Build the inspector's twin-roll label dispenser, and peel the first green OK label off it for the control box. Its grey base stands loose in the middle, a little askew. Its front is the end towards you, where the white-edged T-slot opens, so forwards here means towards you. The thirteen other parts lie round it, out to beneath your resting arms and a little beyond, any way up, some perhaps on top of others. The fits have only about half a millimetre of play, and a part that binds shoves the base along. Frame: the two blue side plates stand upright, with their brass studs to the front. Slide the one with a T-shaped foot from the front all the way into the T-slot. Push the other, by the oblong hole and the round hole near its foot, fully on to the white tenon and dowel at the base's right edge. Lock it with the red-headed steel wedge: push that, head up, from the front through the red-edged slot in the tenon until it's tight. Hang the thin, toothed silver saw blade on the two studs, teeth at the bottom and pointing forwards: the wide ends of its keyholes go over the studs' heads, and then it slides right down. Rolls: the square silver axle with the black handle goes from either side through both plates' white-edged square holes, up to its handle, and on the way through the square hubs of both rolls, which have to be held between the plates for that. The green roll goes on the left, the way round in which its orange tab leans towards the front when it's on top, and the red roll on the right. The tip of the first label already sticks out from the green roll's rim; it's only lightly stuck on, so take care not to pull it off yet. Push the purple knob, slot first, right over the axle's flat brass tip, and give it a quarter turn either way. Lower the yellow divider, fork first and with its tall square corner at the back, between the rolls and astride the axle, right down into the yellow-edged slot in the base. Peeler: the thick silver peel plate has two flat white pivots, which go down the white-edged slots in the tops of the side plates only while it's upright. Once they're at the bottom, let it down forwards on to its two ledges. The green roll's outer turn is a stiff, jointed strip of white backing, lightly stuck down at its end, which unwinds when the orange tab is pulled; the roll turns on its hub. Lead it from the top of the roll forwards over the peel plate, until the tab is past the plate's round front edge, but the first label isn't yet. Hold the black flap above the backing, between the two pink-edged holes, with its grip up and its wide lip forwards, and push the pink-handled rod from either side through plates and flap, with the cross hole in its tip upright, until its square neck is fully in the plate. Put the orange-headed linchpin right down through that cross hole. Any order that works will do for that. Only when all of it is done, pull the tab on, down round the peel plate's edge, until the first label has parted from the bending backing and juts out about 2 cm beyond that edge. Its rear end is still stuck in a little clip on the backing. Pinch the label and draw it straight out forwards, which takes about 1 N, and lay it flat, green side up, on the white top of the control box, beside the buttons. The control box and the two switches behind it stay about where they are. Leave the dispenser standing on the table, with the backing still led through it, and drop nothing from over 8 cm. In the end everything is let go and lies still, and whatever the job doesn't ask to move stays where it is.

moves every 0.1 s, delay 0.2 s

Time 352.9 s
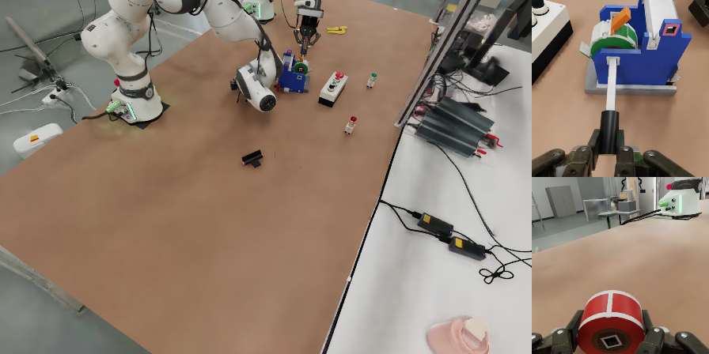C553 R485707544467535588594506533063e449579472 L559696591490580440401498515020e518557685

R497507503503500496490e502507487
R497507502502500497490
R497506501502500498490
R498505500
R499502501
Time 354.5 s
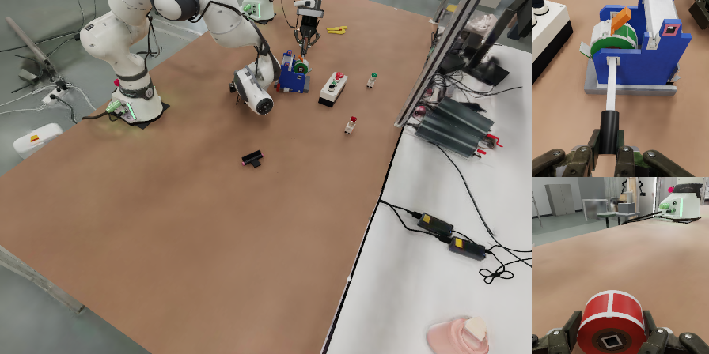C553 R484709544469534589594502533079e449581468 L559696591490580440401498515020e518557685

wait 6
R503491491
R506483482
R506472469496502502500
R504463459492504505500
R494463456485507508500e458454507
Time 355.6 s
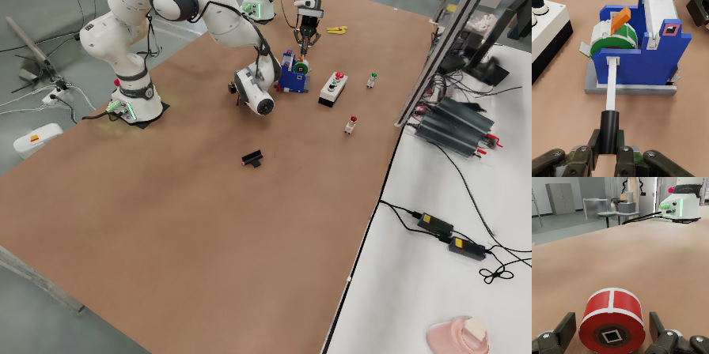C553 R485707541469534589594501533079e447578468 L559696591490580441401498515020e518557685

R484466459480508511500e451448517
R473470464478510512500
R469474469476511512500
R468479469475513511500
R469481467475514511500
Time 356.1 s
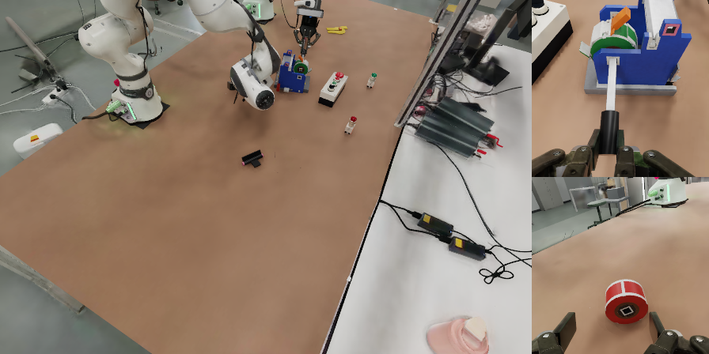C553 R484697526473547584596517522079e435567469 L559696591490580441401498515020e518557685

R470481465475516510500
R471480464476517510500
R472480466476518509500
R473480468477518508500
R477482474477519507500
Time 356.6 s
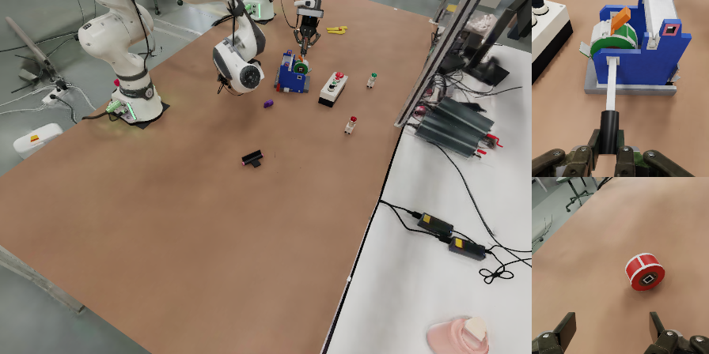C553 R476692514479566572594533498079e417554480 L559696591490580441401498515020e518557685

R481483480477520506500
R486487491478521505500
R491489501478521504500
R496493514479521503500
R502494524480522502500
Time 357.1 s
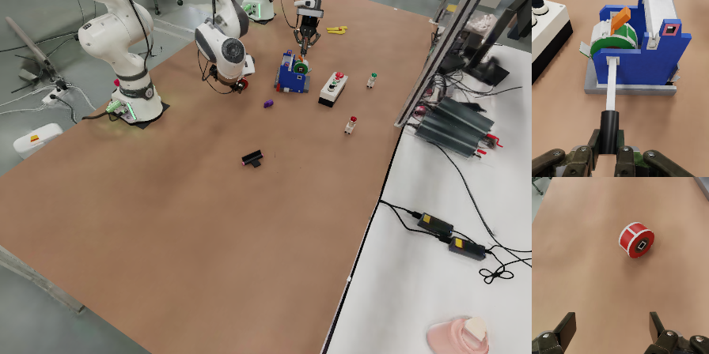C553 R471688506488582557587536467079e399549492 L559696591490580441401498515020e518557685

R507496533481523501500
R510496537483524499500
R512497539484525498500
R512497539485525497500
R512497537486525497500
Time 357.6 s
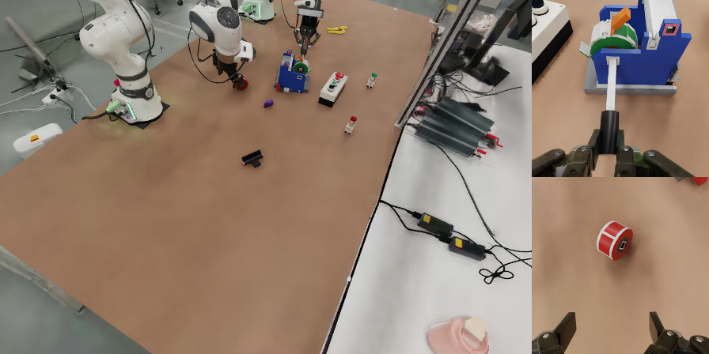C553 R475688517496593536574527438079e389549502 L559696591490580441401498515020e518557685

R512497536487525496500
R511497532489523495500
R510496527490520495500
R508495518493514496500
R509494514494512497500
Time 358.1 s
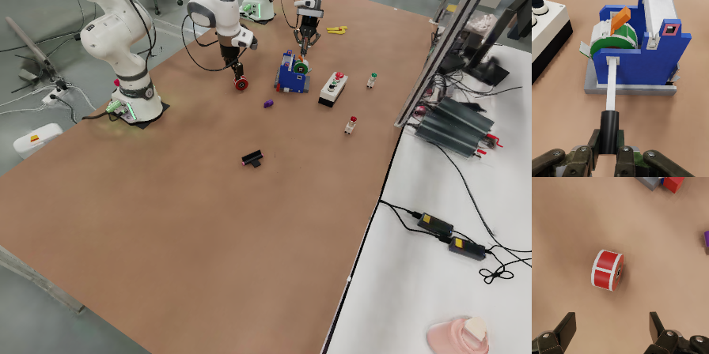C553 R478690531507598519554512416079e385550508 L559696591490580441401498515020e518557685

R510493510495511497500
R511493509495511497500
R510494509495510497500
R509494509496509497500
R509495509496509497500
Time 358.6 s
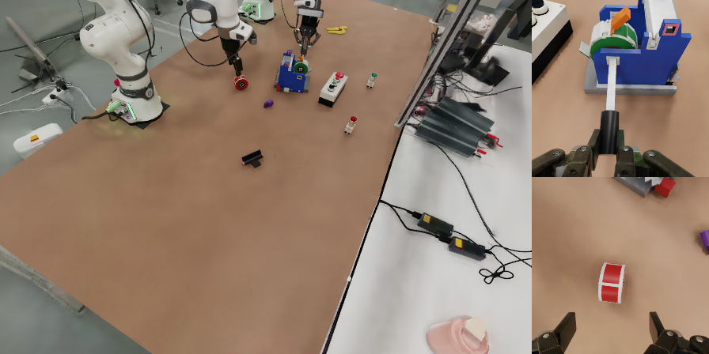C553 R480690536512599510543504410079e385550512 L559696591490580441401498515020e518557685

R508494506497507497500
R508494506497507497500
R508494506497507497500
R507494504498505498500
R506494503498504498500
